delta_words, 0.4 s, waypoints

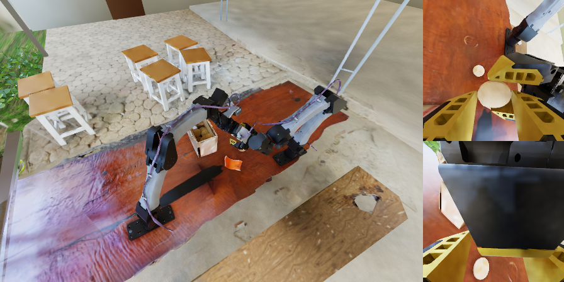R 119 627 543, -65 26 71, 50 -56 66, 69. L 110 611 550, 68 73 5, 51 -42 -75, 50. Camera 806, 0 79 62, 100 0 0

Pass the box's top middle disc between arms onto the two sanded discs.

R left 6 up 12 near 1 tipnear 1 tipleft 2 L left 1 down 1 near 1 tipaway 0 close 2
